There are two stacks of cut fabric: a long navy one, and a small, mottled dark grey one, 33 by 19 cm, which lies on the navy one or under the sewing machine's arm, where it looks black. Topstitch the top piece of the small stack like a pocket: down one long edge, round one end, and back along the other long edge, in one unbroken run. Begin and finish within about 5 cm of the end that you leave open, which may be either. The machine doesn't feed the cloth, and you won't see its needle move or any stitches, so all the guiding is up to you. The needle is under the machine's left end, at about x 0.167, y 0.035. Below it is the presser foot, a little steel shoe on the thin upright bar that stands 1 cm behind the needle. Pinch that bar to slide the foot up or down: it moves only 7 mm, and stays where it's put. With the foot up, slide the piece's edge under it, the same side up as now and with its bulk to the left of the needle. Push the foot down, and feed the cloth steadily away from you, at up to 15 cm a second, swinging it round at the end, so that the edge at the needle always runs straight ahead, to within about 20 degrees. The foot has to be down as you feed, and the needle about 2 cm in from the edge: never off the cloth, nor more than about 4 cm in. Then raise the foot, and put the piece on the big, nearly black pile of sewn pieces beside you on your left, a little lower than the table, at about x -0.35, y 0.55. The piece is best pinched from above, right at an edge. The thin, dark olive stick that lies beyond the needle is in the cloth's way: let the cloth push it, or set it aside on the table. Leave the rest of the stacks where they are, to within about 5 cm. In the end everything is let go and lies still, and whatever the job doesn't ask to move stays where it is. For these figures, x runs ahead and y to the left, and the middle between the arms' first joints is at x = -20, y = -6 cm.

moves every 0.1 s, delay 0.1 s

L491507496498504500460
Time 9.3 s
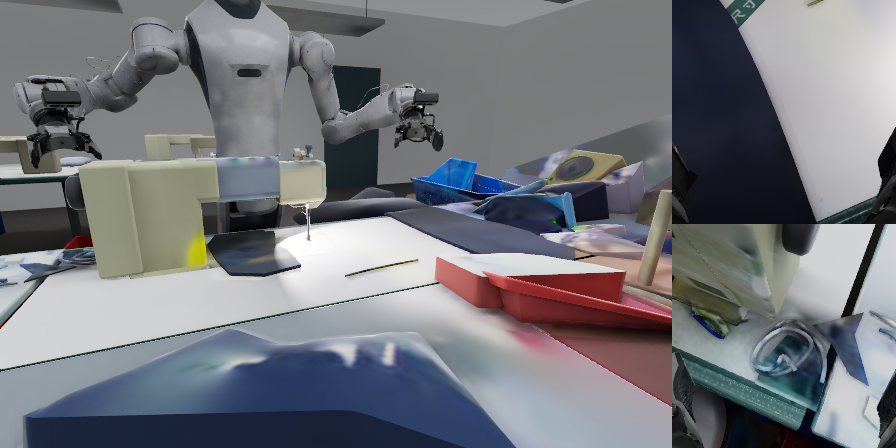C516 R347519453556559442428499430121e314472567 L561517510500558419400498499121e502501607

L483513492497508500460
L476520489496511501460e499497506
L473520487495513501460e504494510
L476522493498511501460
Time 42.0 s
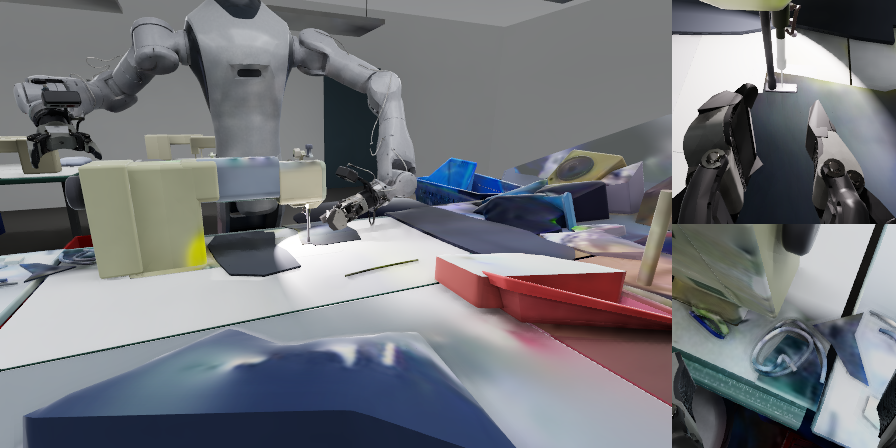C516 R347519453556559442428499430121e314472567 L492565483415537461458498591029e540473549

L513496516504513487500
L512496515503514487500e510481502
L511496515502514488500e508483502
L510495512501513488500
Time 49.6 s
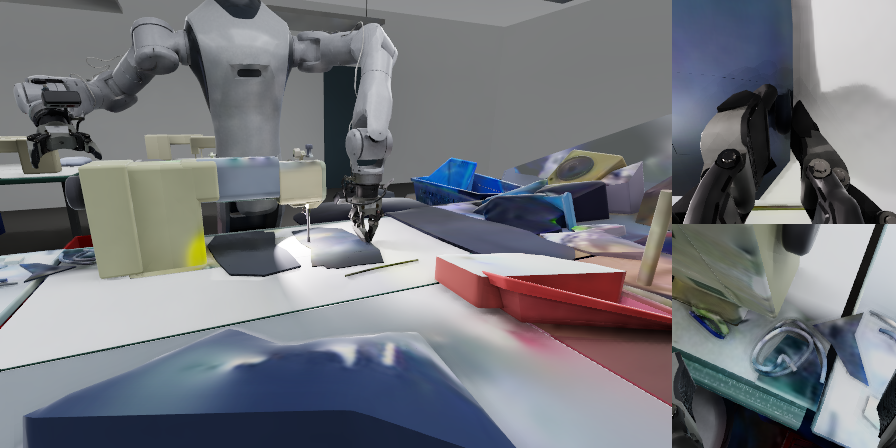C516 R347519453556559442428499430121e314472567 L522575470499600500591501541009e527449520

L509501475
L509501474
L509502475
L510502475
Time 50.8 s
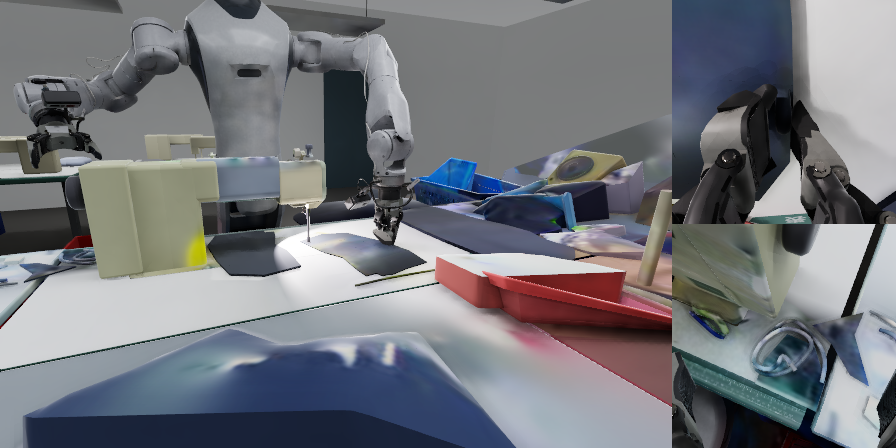C516 R347519453556559442428499430121e314472567 L536575469501600500571499570009e530454525

L496499537500480502492
L494499537500481502492
L495499522500489501492
L491500523500488501492
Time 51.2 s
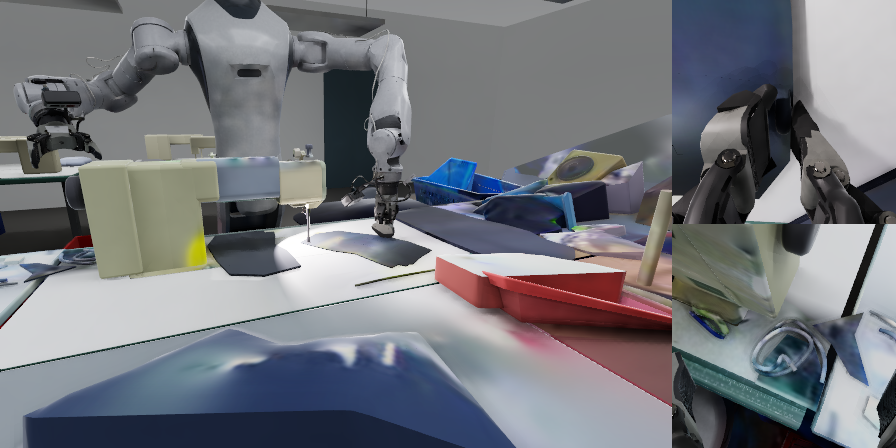C516 R347519453556559442428499430121e314472567 L536575483500600499550501587009e541452536

L489500529500483501492
L491502525501489501492
L489501523500489501492
L486500527500483501492
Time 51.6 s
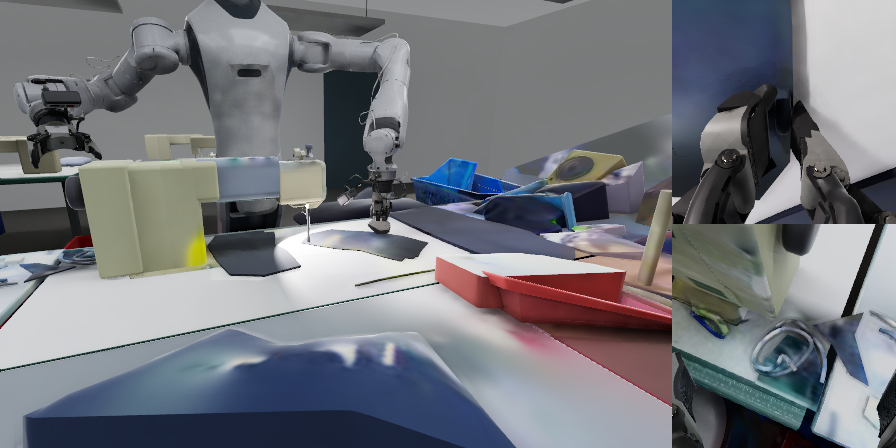C516 R347519453556559442428499430121e314472567 L534575492501600499533501594009e545453544

L489501524501489501492e506497513
L487501522501489501492e505497511
L484499526500484500492
L477500533500480501492
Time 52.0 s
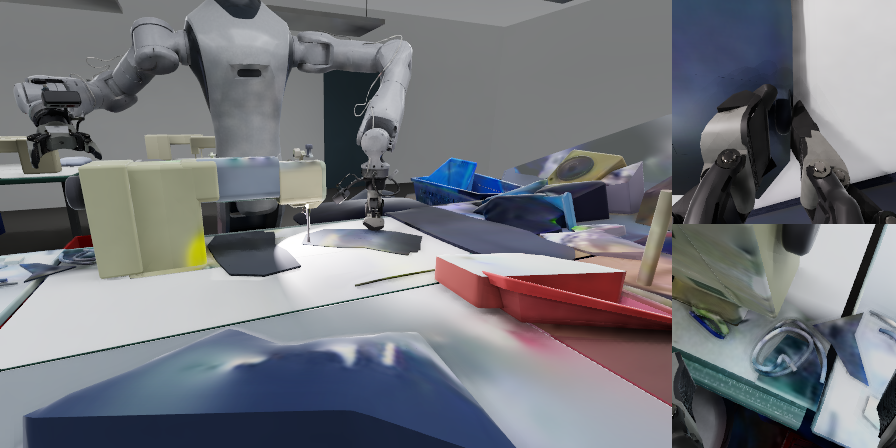C516 R347519453556559442428499430121e314472567 L530575502501600499513501599009e548453551

L474501533501480501492
L483500519501489501492
L484500515501491501492
L483500514500488501492
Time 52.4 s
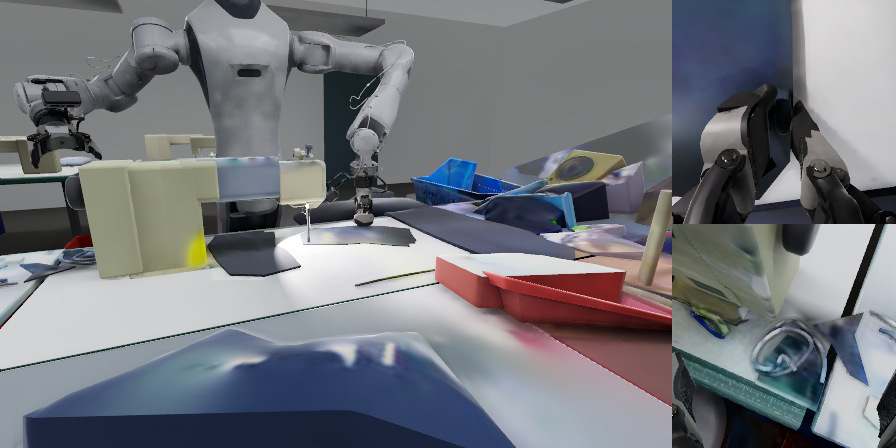C516 R347519453556559442428499430121e314472567 L523575512501600499491501600009e550454557

L480501518500488501492
L489500511500494501492
L492500502501495501492
L495500494500493500492
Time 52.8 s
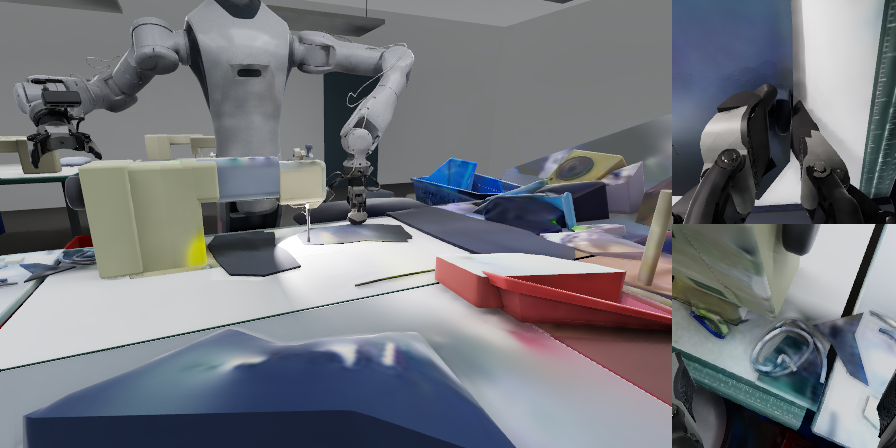C516 R347519453556559442428499430121e314472567 L517575517501600499477501597008e550455559

L498500490500496500492
L501500491
L502500492
L502500492e499504500
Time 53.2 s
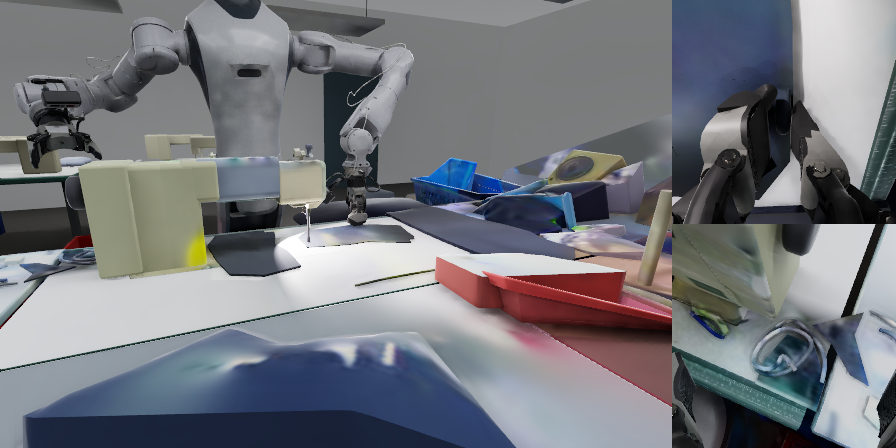C516 R347519453556559442428499430121e314472567 L517575514501600499473501596008e550456558

L502500493e499504501
L502500494
L502500495
L501500495
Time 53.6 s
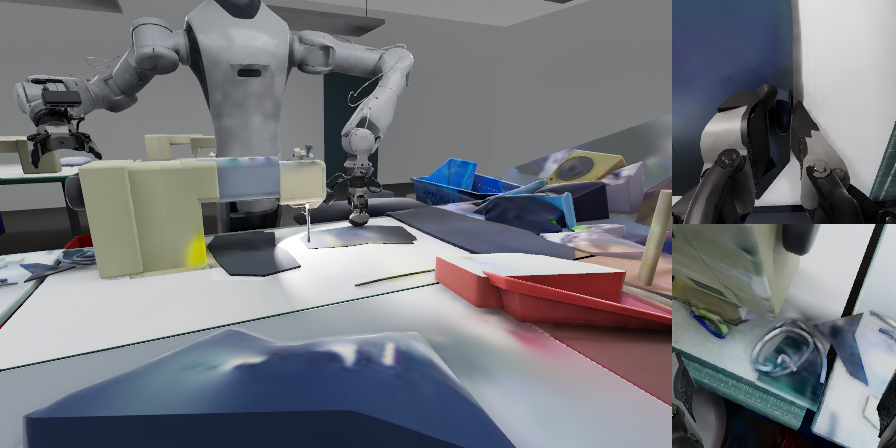C516 R347519453556559442428499430121e314472567 L518575511501600499473501596008e549457557

L500500497
hold
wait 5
L499499500500500500523
L500499500500500500523
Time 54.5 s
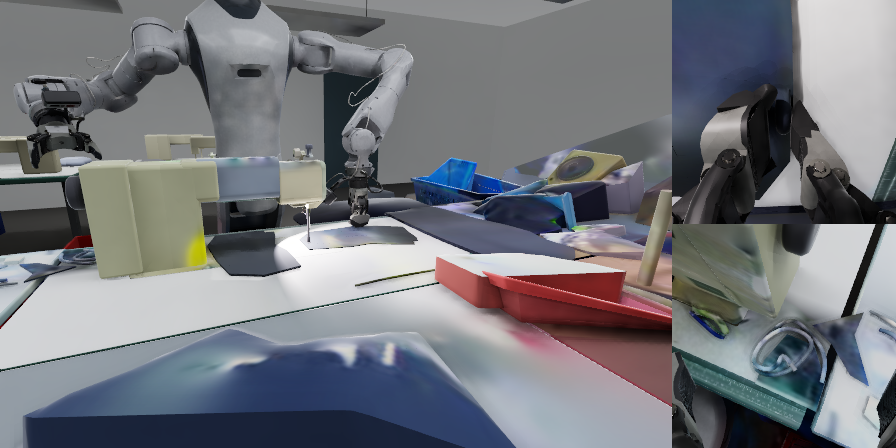C516 R347519453556559442428499430121e314472567 L518575510501600499473501596010e549457557

L500496500500500500518
L500493500
L507489488499501503500
L515486477498502505500
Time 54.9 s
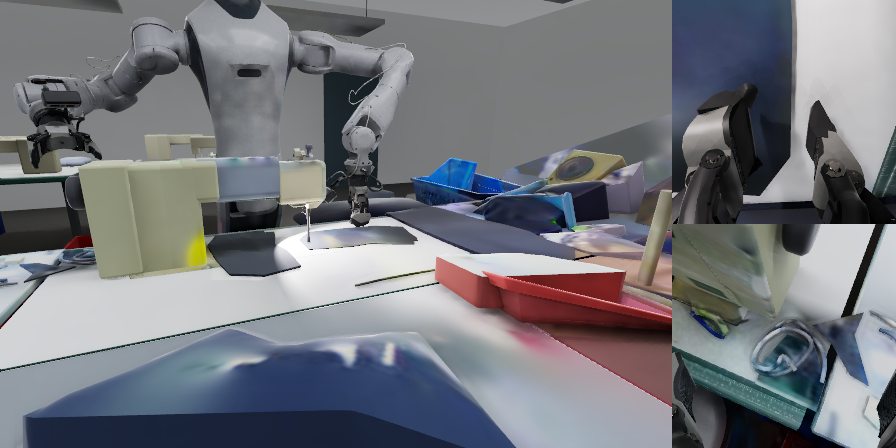C516 R347519453556559442428499430121e314472567 L518573510499600500473500596030e549456557

L521486471497501504500
L521490471498501504500
L522493470499502504500
L521494470499502503500
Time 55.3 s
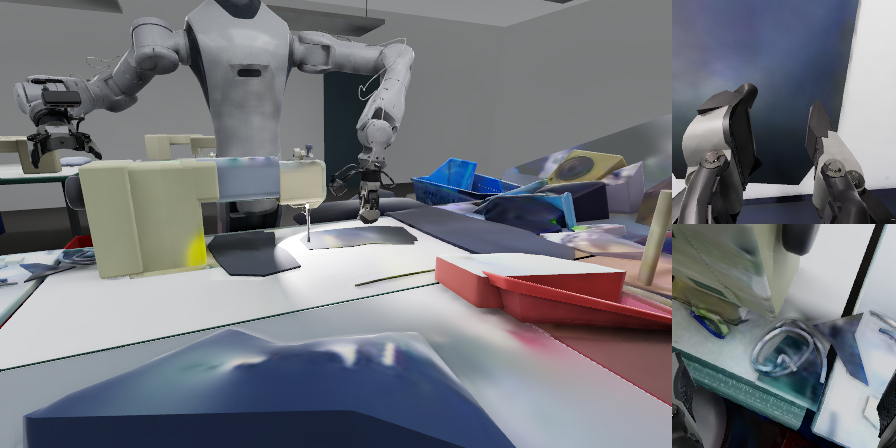C516 R347519453556559442428499430121e314472567 L524569500491600498476500597030e549454555

L521496469498502502500
L521499469498503502500
L521500471499503502500
L520502472500502501500
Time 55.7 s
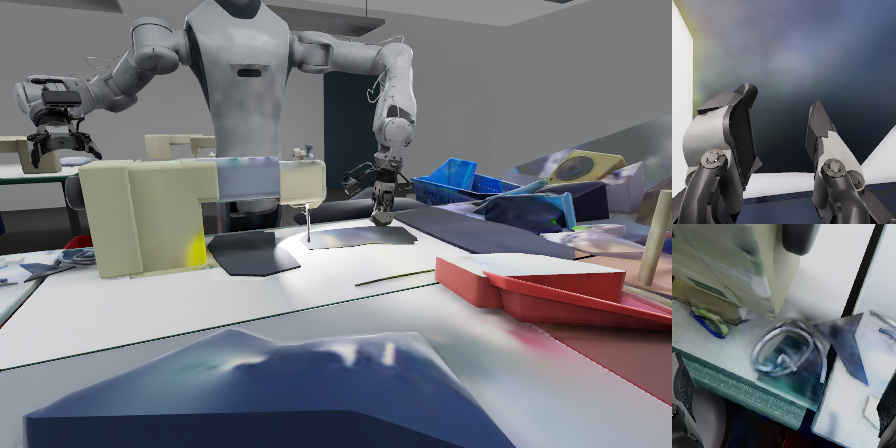C516 R347519453556559442428499430121e314472567 L532568488486599497481500598030e547454549

L518503474500502501500
L515504478
L513505484500501500500
L510506489e488499481
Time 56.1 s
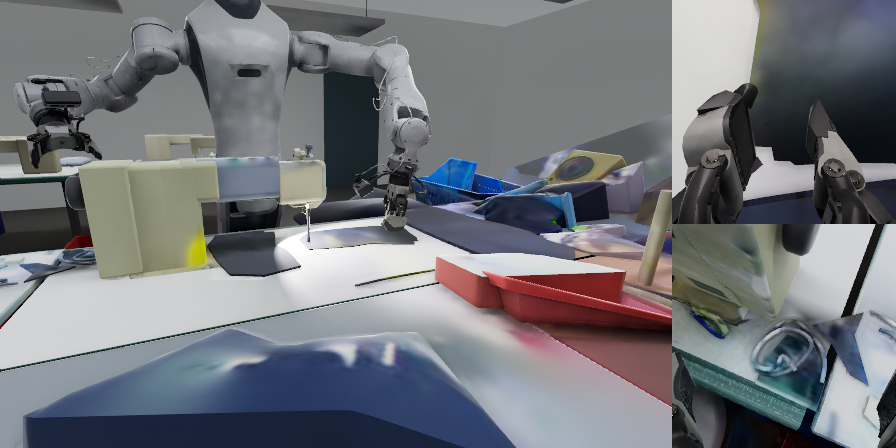C516 R347519453556559442428499430121e314472567 L538568477484599497483501599030e542457540

L508506492500501500500e489498482
L509504493
L508504494
L505504496
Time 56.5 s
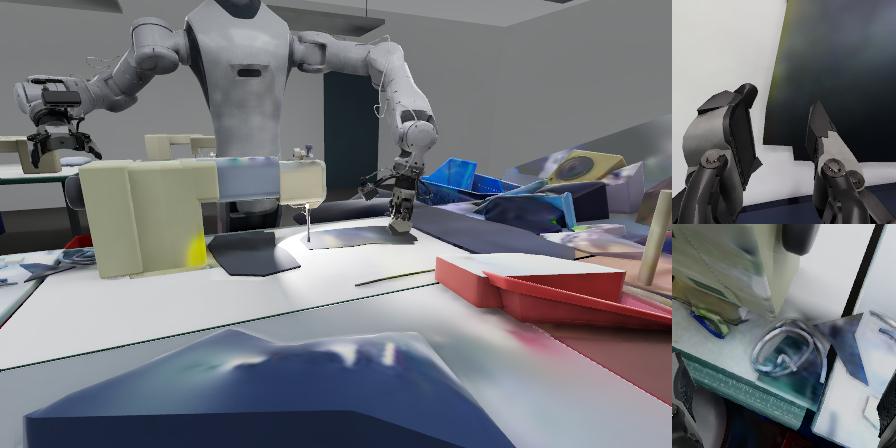C516 R347519453556559442428499430121e314472567 L541570473483599496484501599030e538457534

L504505498
L504504498e491500488
L504504498501501500500e490499487
L506503498
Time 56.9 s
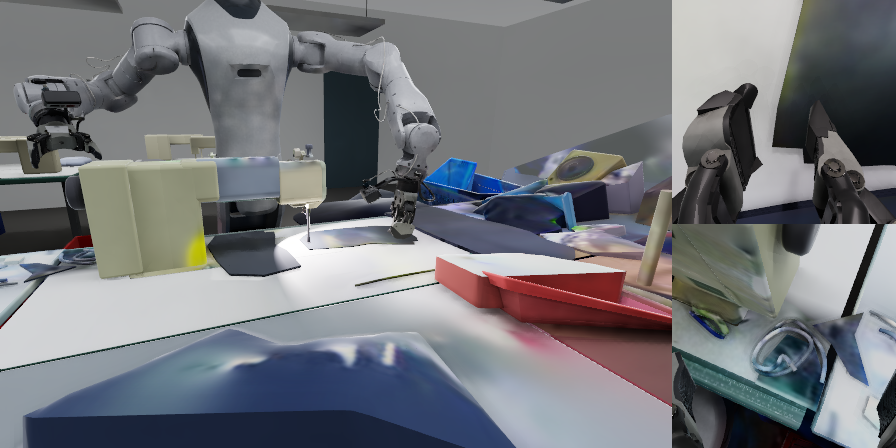C516 R347519453556559442428499430121e314472567 L541571471483598497484501599030e536458531

L506502499
L502502501
L501502503
L500502502
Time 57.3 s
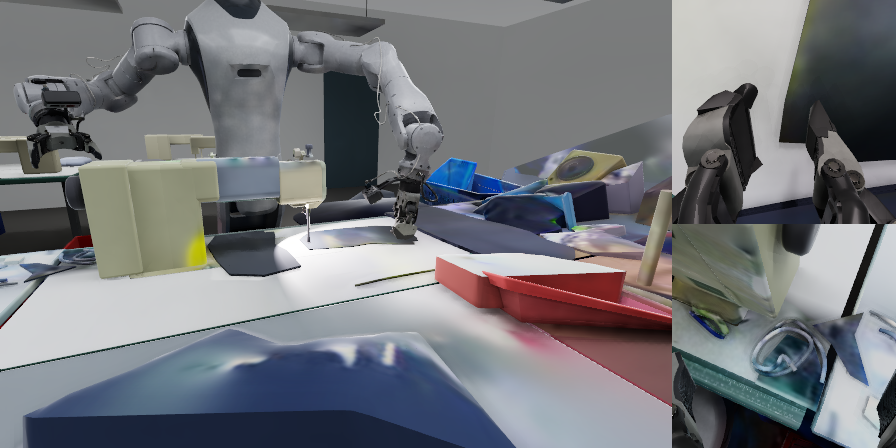C516 R347519453556559442428499430121e314472567 L543571470483599497485501599030e534458529

L500502502
L501502502
L501501502
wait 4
L500503500
L501506499
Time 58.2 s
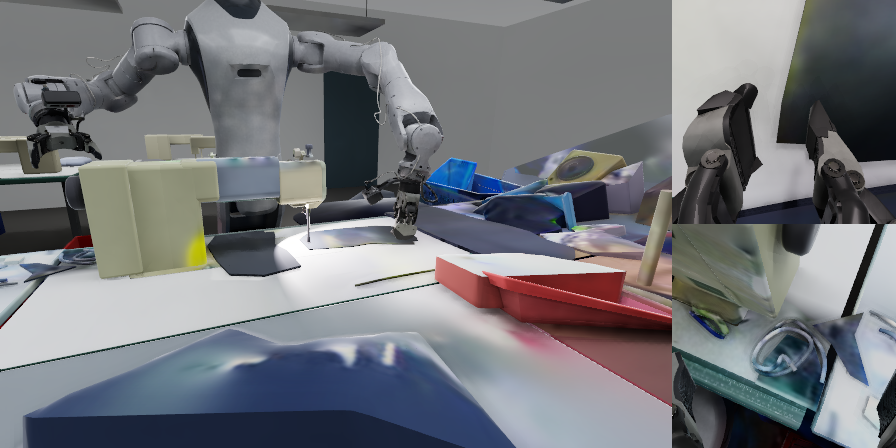C516 R347519453556559442428499430121e314472567 L543571471483599497485500599030e534458529

L501507499
L501507499
L500505500
L499505500
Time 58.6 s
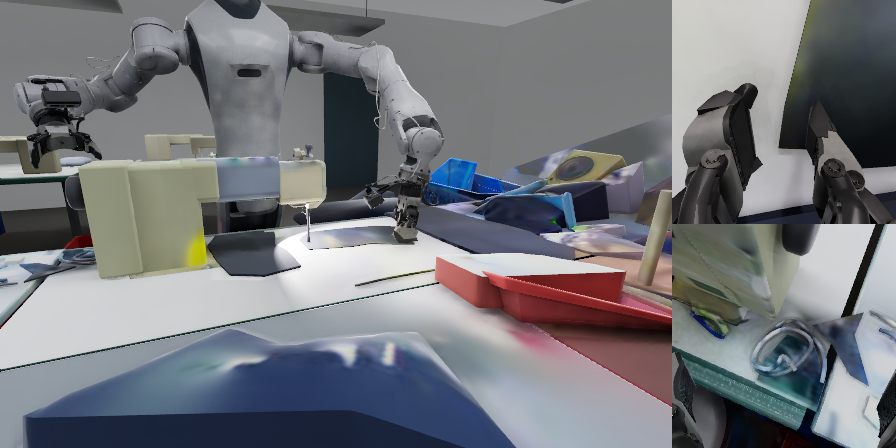C516 R347519453556559442428499430121e314472567 L543574470483599497485500599030e532461528

L500506500
L500504500e495500495
Le497498496
L501499500500500500470
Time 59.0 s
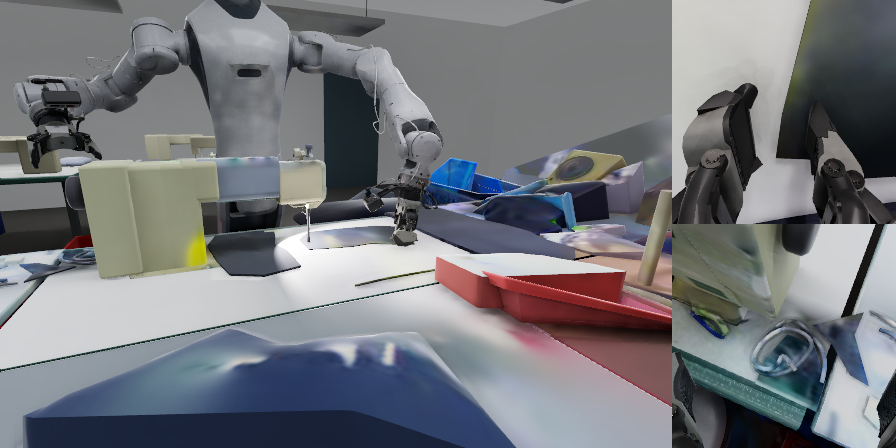C516 R347519453556559442428499430121e314472567 L543576471483599497485500599030e530462527

L500499499499500500470
L500499498500500500482
L499498498500500500493
L500499499500500500493
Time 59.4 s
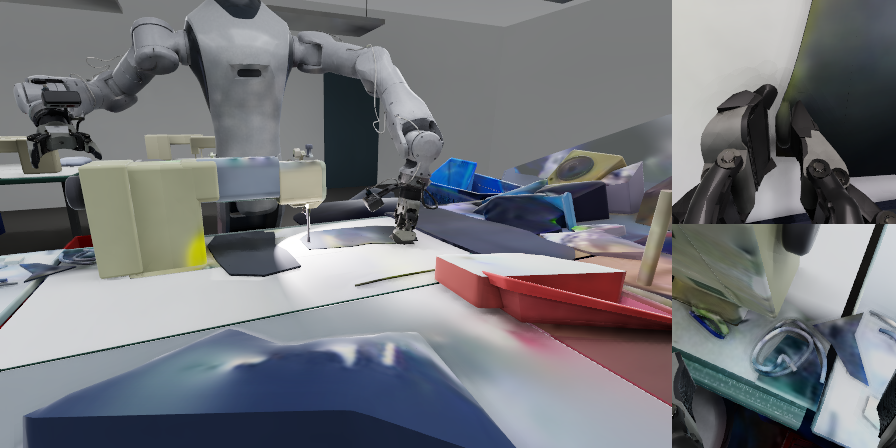C516 R347519453556559442428499430121e314472567 L543576470483599497485500599008e530461527

L499500500500500501493
hold
hold
L500501502
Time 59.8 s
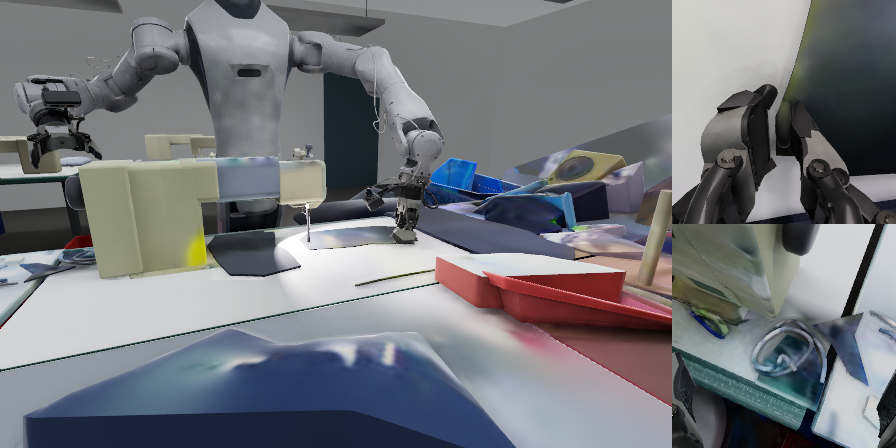C516 R347519453556559442428499430121e314472567 L543575470483598497485501599008e530461527

hold
hold
L502501507500495500493
L504500512500491500493
L504498523499486500493
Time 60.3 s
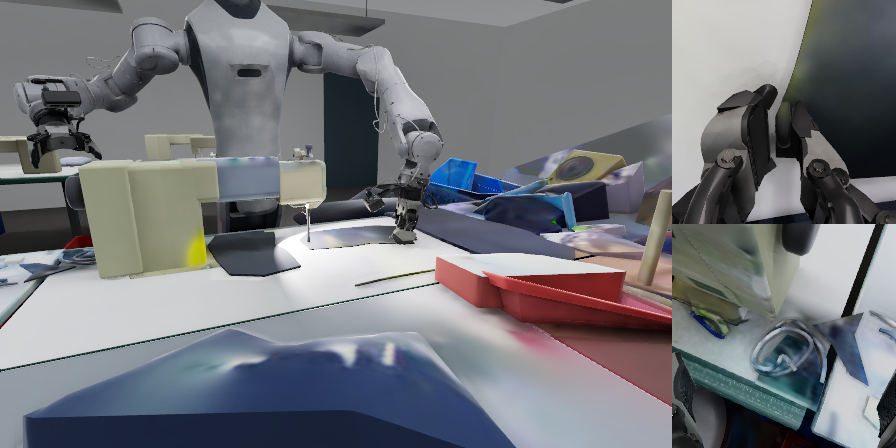C516 R347519453556559442428499430121e314472567 L544576472484599497481500598008e532461529

L502498531499482500493
L499498523500488502493
L496498522500488502493
L496498528499484500493
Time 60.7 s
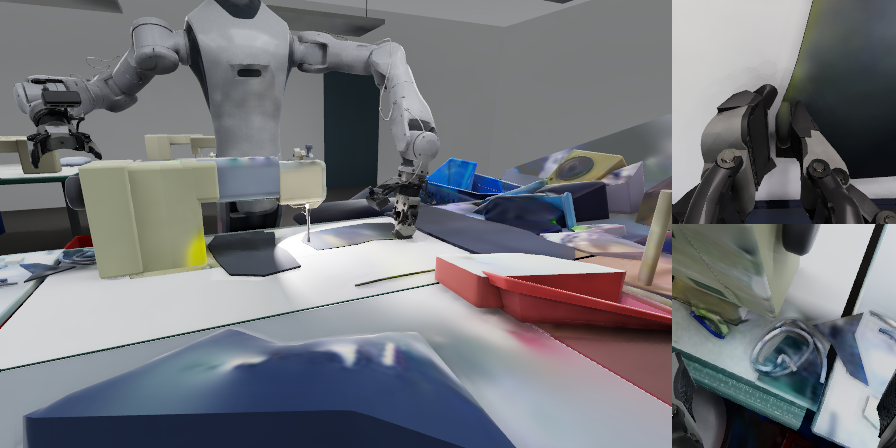C516 R347519453556559442428499430121e314472567 L545576483485599493461500592008e542456539

L497498523500488500493
L494498523500488501493
L492498527499484501493
L494498523500489501493
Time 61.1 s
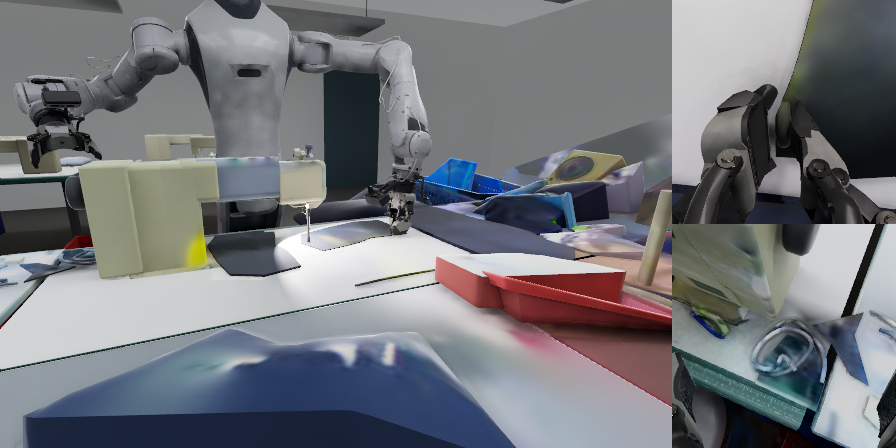C516 R347519453556559442428499430121e314472567 L543576493487599490444501583008e547453549

L491498521500488501493
L488498525500483500493
L490499521500489501493
L496499504500494501493
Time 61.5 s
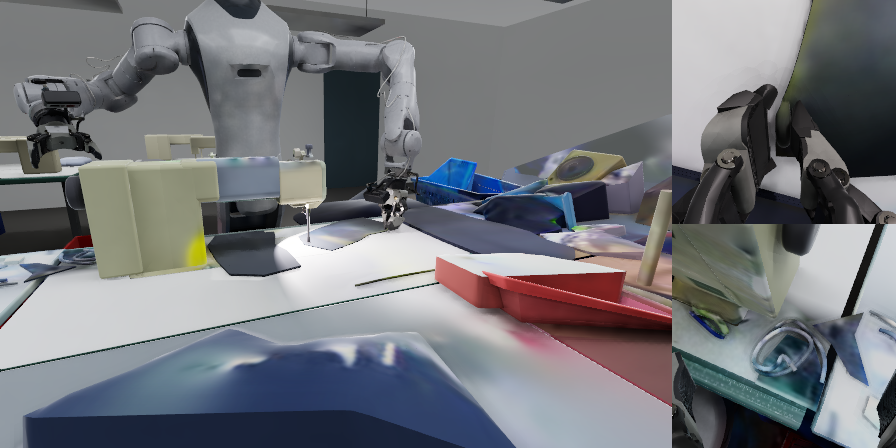C516 R347519453556559442428499430121e314472567 L540576503489599488429501570008e551451558

L503499490500494500493
L503499492500492500493
L501500496499491500493
L493500514499487500493
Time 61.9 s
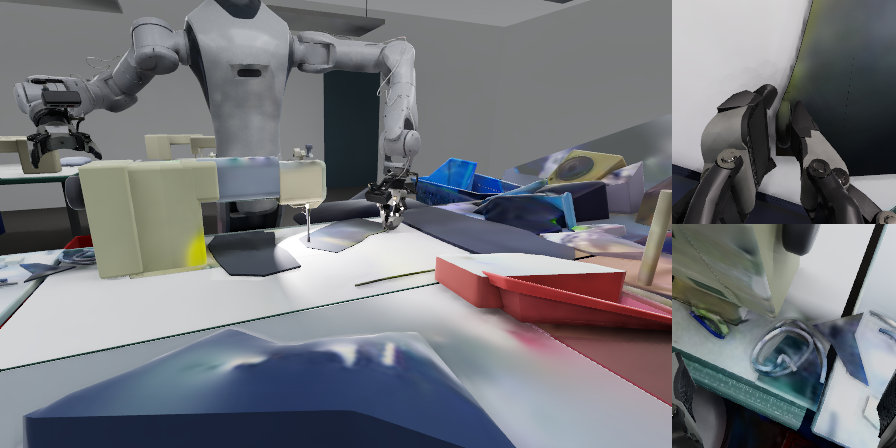C516 R347519453556559442428499430121e314472567 L540575502490599487422500563008e551451559

L485500527500483500493
L485500525501488501493
L484500523500489501493e502503523
L482499525500485500493e502503527
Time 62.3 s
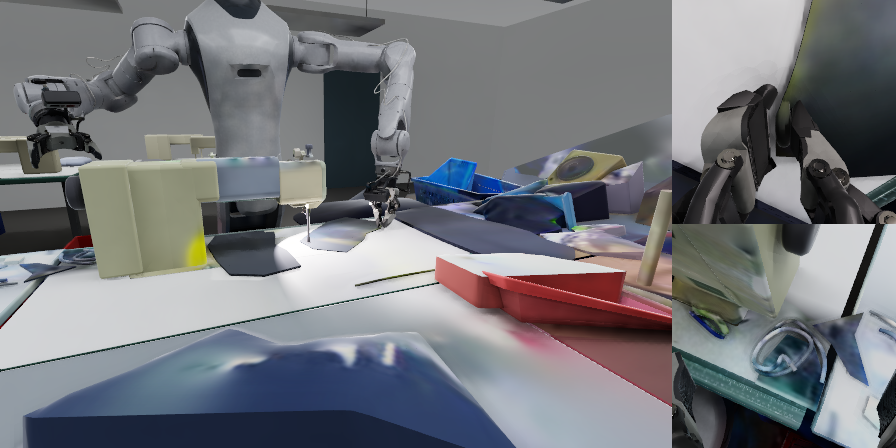C516 R347519453556559442428499430121e314472567 L536576510493599484412501547008e552451566

L482500524501488501493
L479499520500488502493
L477499522499484501493
L479500520500488501493
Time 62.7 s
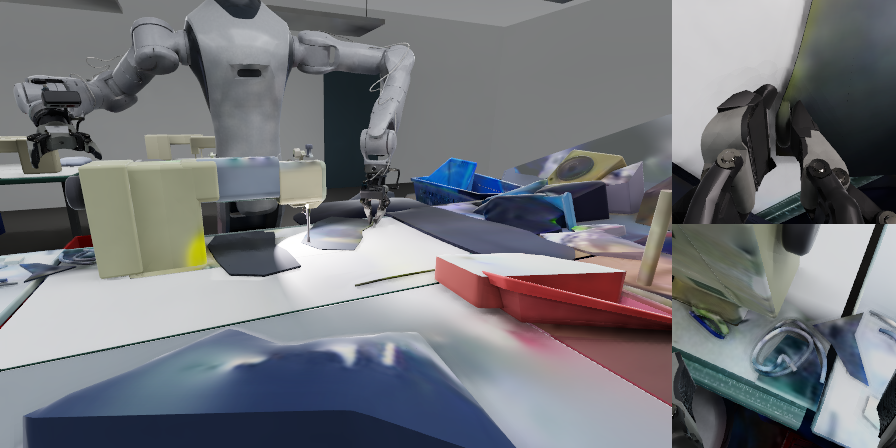C516 R347519453556559442428499430121e314472567 L529575519497598483404502528008e553452574

L478500519501488501493
L475500519500484500493
L476500517500489501493
L475500515500489501493
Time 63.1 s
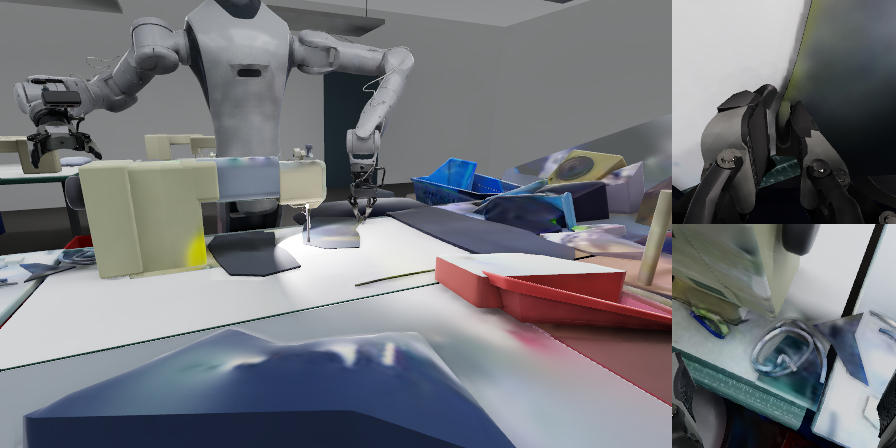C516 R347519453556559442428499430121e314472567 L520576527500599483400501509008e553453577

L473499515500484500493
L473500514500489502493
L477500505500491502493
L480500499500488501493
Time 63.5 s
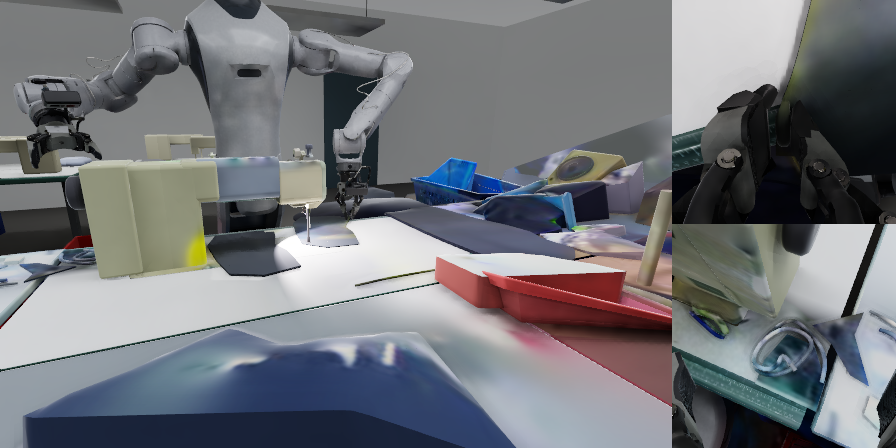C516 R347519453556559442428499430121e314472567 L511576532502599483400501491008e552456578

L489499486500493502493e497512496
L503499476e498507495
L514499468
L513500468499499500493
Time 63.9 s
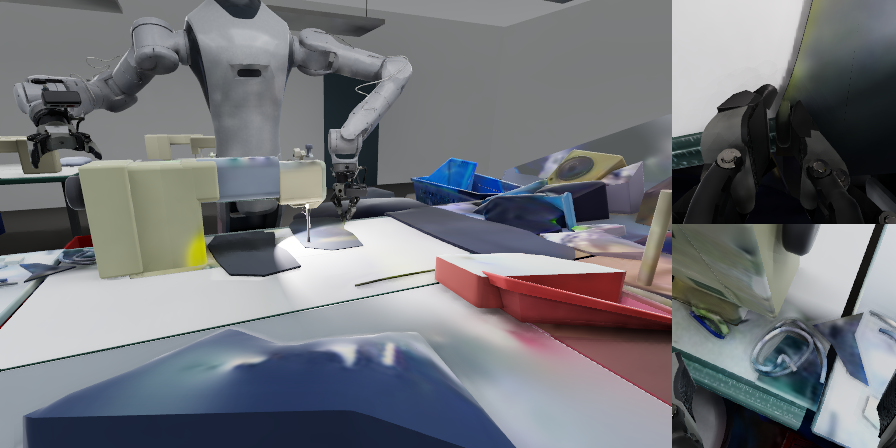C516 R347519453556559442428499430121e314472567 L508576527502599484401499483008e551459576

L511499469498497501493
L509498472498495501493
L505499476499493500493
L503499476499492500493
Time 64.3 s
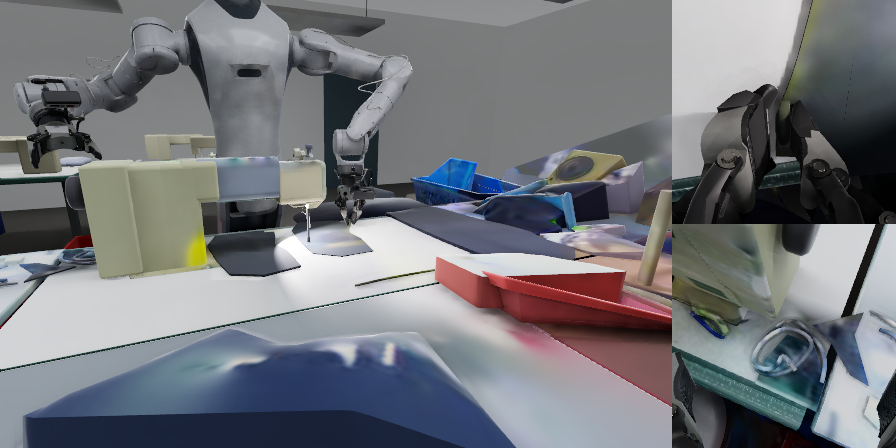C516 R347519453556559442428499430121e314472567 L511576517501599483402498478008e551461571

L505499473499495501493
L511499471
L514498468
L513498469499500501493e497506490
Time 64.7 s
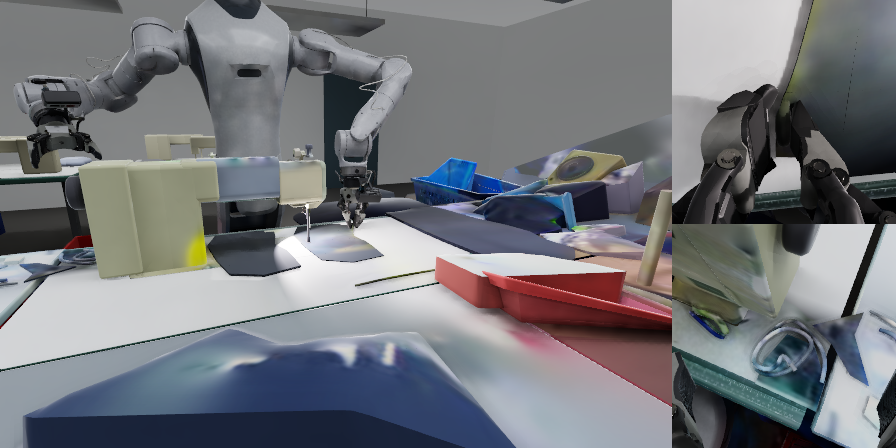C516 R347519453556559442428499430121e314472567 L513576507501599483404497473008e549463567

L509498479e498505496
L504499490499492500493
L498500496500486500493
L494500497499482501493
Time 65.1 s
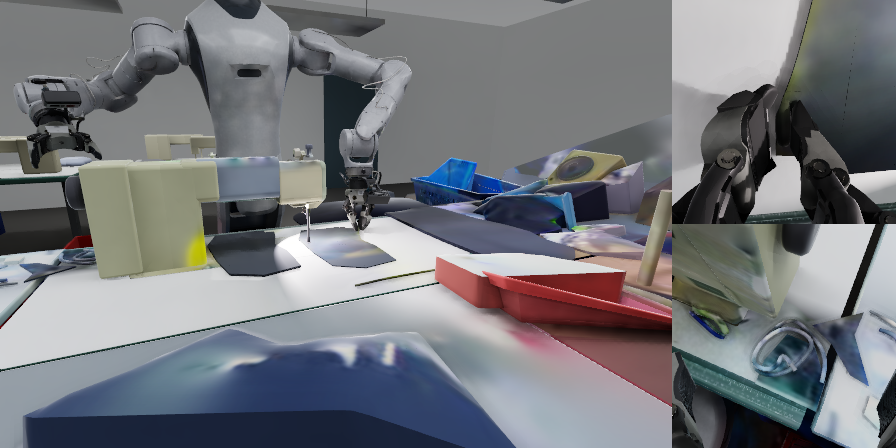C516 R347519453556559442428499430121e314472567 L516576500502599483406496466008e548465565

L493500498499481502493
L492500500499481502493
L492499499499481501493
L495500495500489501493
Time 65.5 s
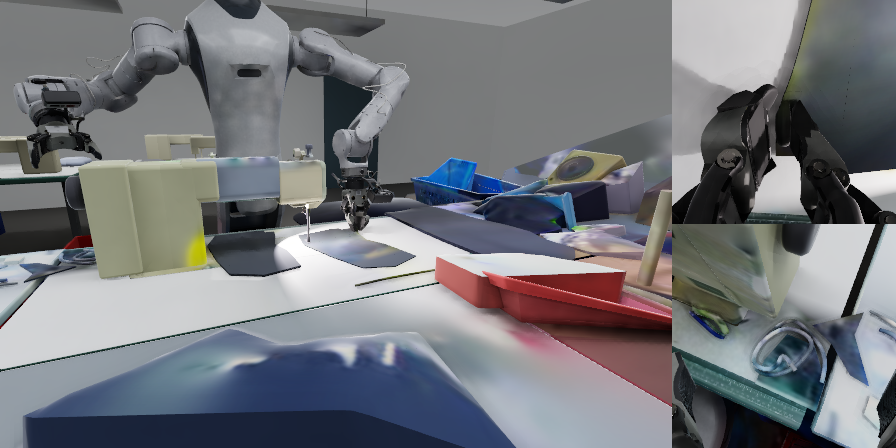C516 R347519453556559442428499430121e314472567 L514576499506598483419494442008e547469566

L499500491
L505499490
L505498490
L504499491
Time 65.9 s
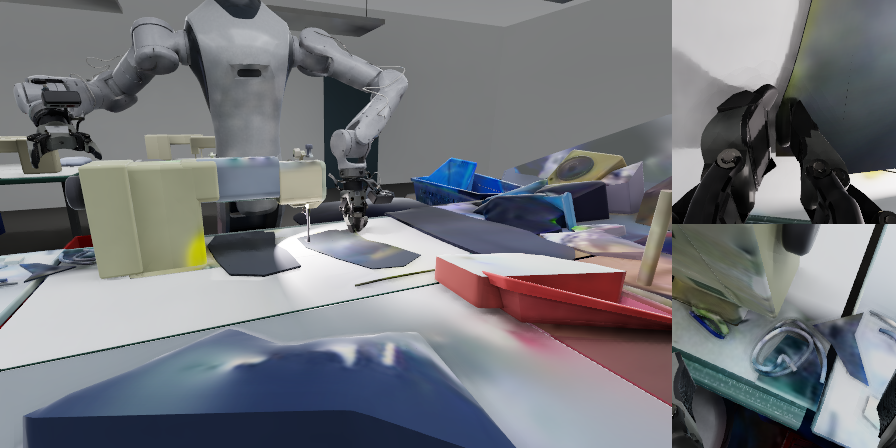C516 R347519453556559442428499430121e314472567 L513576497505598484423494437008e546471565

L503499492
L504499492
L504499493
L503499495
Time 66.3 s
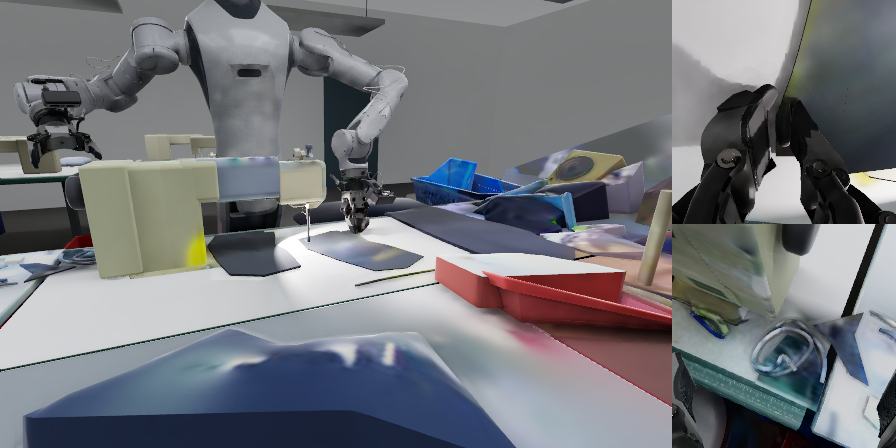C516 R347519453556559442428499430121e314472567 L514576494505598483423494437008e545471564

L502499497e501496496
L501499498
L502499498
L501499498
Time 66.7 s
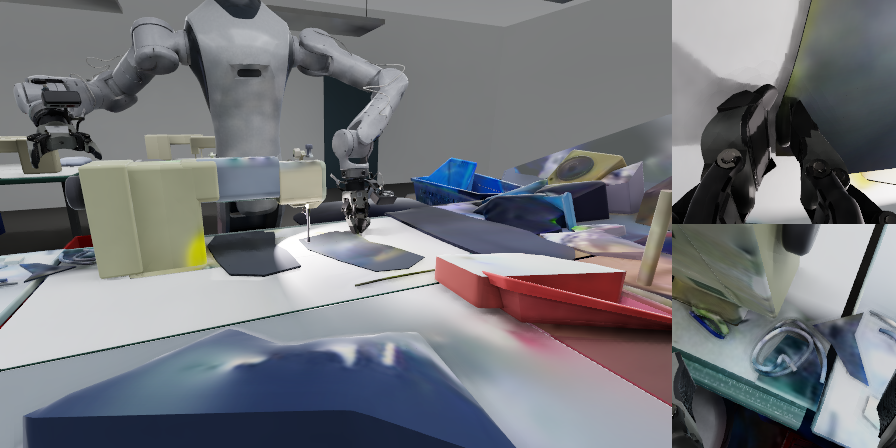C516 R347519453556559442428499430121e314472567 L514576494506598483422494437008e545471562

L501499498
hold
hold
hold
hold
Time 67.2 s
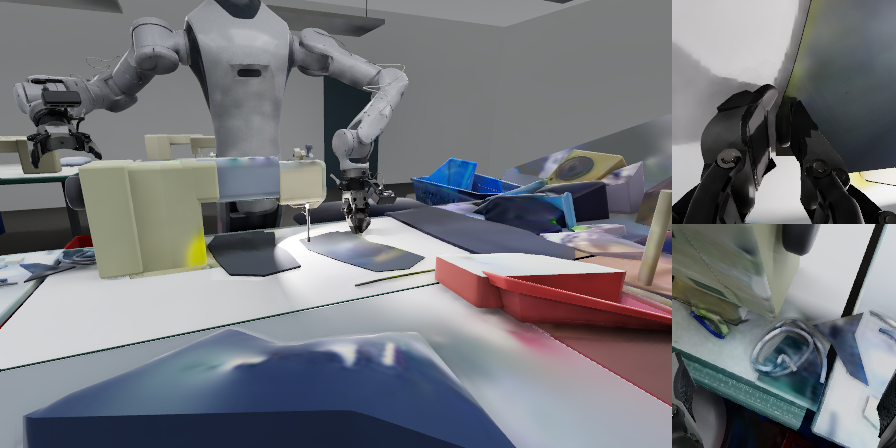C516 R347519453556559442428499430121e314472567 L514575493506598483423494437008e545471562

hold
L500500501500500500523
L500499501500500500523
L500496501500500500518
L500492500
L500487499498507496500
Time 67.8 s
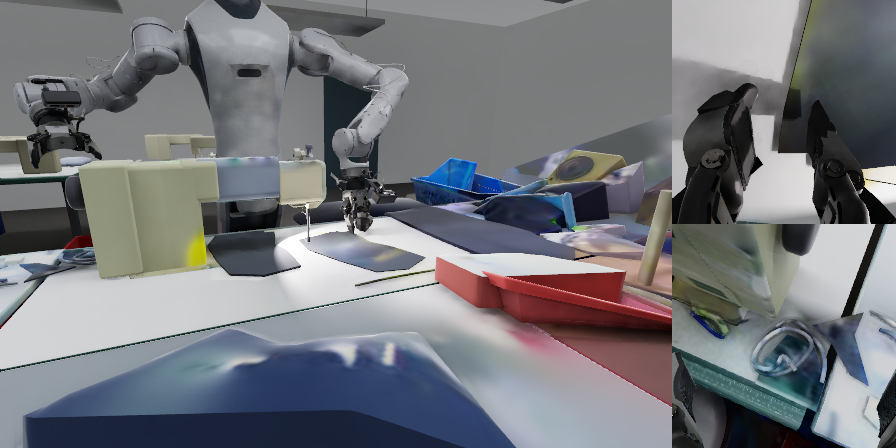C516 R347519453556559442428499430121e314472567 L514575494506598483423494437029e546470563

L500483499495513492500
L499484500494516491500
L498487500493516492500
L498490499492516494500
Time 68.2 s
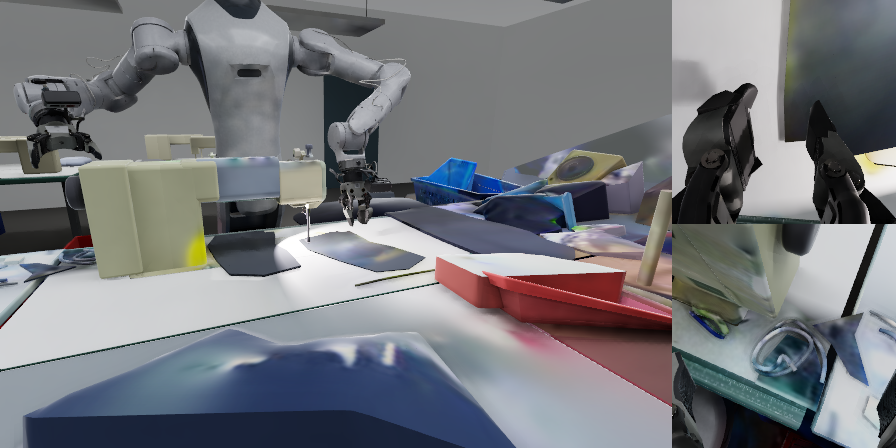C516 R347519453556559442428499430121e314472567 L515569493512596474412498452030e548466564

L497493500491516495500
L498495500490516496500
L497497500490516497500
L498498500490516497500
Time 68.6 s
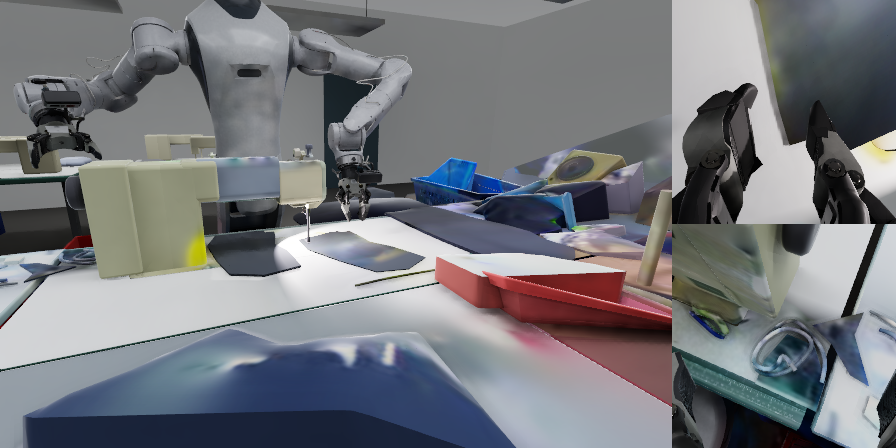C516 R347519453556559442428499430121e314472567 L514566491511590458403499474030e550462567

L498499500490516498500
L498499500490515499500
L499499500489515499500
L499500501489515499500
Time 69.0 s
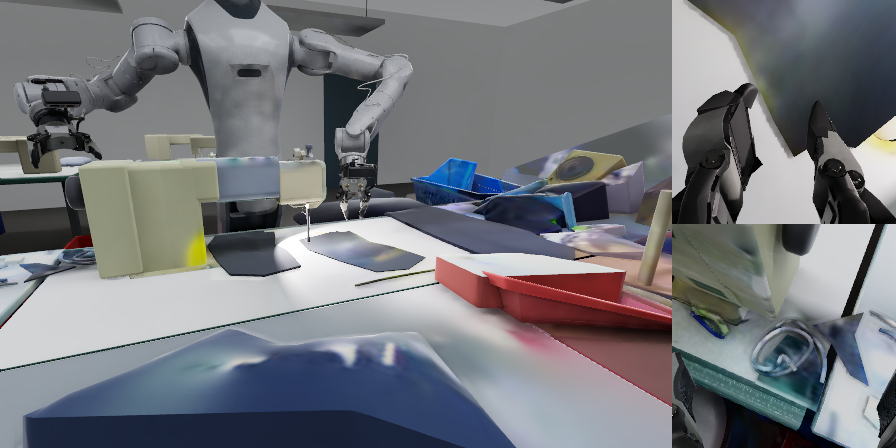C516 R347519453556559442428499430121e314472567 L512565490500582442400499498030e551460572

L500501503491515500500
L499500502491515501500
L500500501490515501500
L500501501490515502500
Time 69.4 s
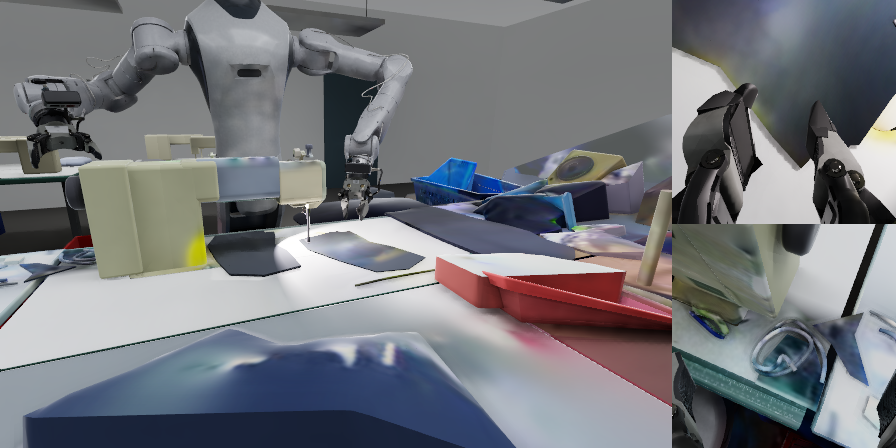C516 R347519453556559442428499430121e314472567 L511564489485571432402499521030e551459575

L500501502490515503500
L500501501491515503500
L499502501491515504500
L497501499491515505500
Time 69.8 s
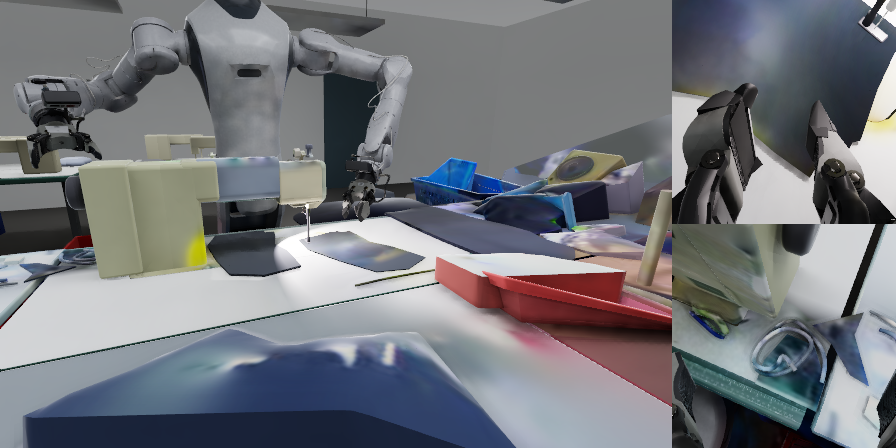C516 R347519453556559442428499430121e314472567 L510563488465559427410498543030e551460575

L496502499492515504500
L490502496492516505500
L486502495492516506500e492520484
L481503493493516506500e489523481
